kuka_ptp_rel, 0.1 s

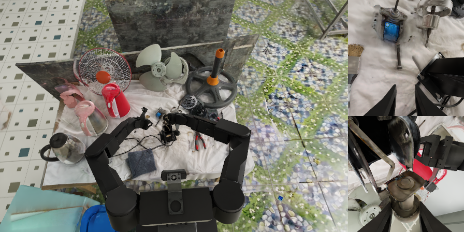R joints -69 25 94 -77 62 6 -14, 557 28 206, 42 76 -50, -43 65 63, 34. L joints 59 -30 -83 58 88 -12 -36, 576 144 96, 33 -54 -78, -53 -79 32, 24. Camera -92 1 1385, 49 -2 -87, -6 -100 -1

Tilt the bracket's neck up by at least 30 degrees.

R: PTP_REL {A1 0.37, A2 0.68, A3 0.42, A4 -1.41, A5 2.54, A6 -0.44, A7 2.89}
R: GRIP(23.7)
L: GRIP(24.7)
